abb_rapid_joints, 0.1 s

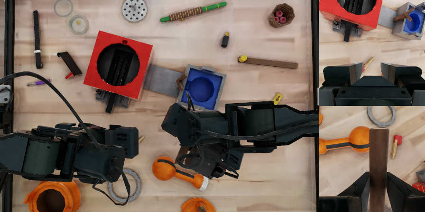R joints 4 97 76 -42 -15 -54, -64 -54 164, -28 43 -86, 53 81 24, 18. L joints -11 92 75 -56 -12 82, -36 117 160, 15 -35 -92, -5 -94 35, 34. Camera -4 4 865, 4 1 -100, -1 -100 -1
T_ROB_R: MoveAbsJ [4.2,96.8,76.2,-42.5,-15.5,-53.7], vmax, fine, tool0;
T_ROB_R: g_MoveTo 17.8;
T_ROB_L: MoveAbsJ [-10.6,92.1,74.8,-56.2,-12.2,82.1], vmax, fine, tool0;
T_ROB_L: g_MoveTo 34.4;

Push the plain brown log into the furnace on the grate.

T_ROB_R: MoveAbsJ [0.7,97.8,81.3,-39.3,-19.7,-53.6], vmax, fine, tool0;
T_ROB_R: g_MoveTo 0.0;
T_ROB_L: MoveAbsJ [-15.7,90.9,82.5,-56.5,-18.2,67.4], vmax, fine, tool0;
T_ROB_L: g_MoveTo 38.2;
